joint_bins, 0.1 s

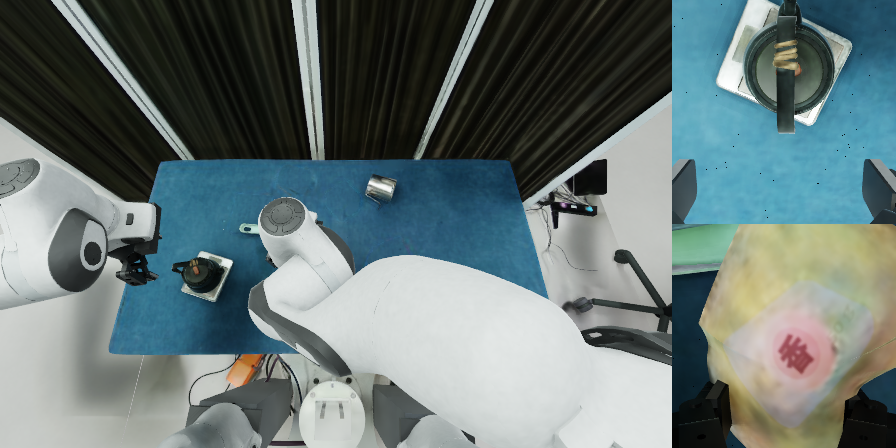R joints 22 12 20 -136 -5 148 9, 378 98 108, 0 3 -100, -15 -99 -3, 45. L joints 4 -18 20 -152 9 135 51, 369 407 200, 0 0 -100, -98 -19 0, 85. Camera 195 1 845, 39 1 -92, 5 -100 1

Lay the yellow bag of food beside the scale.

132 130 129 131 126 127 134 18 128 128 128 128 128 128 128 255
